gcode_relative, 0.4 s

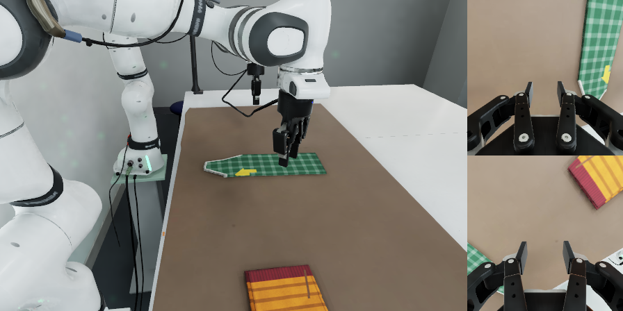R 472 -200 243, -3 -1 -100, -64 -76 2, 50. L 487 424 162, -1 -33 -94, -3 -94 33, 41. Camera 297 -800 595, 7 87 -49, 100 -8 0

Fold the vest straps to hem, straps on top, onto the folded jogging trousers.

T1 G91 G1 X-20.2 Y37.0 Z-17.4 A-0.2 B0.4 C-4.5 S49.9
T2 G91 G1 X-6.1 Y35.9 Z15.8 A7.7 B0.0 C0.1 S40.2
